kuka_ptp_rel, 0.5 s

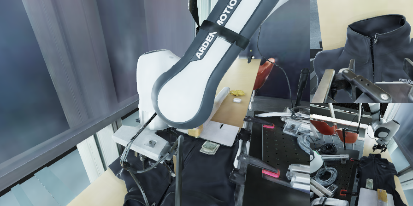R joints 39 39 -9 -110 24 150 101, 538 327 -23, -1 12 -99, 100 1 -1, 88. Camera 332 572 351, 56 -72 -41, -81 -58 -9

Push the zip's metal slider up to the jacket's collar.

END
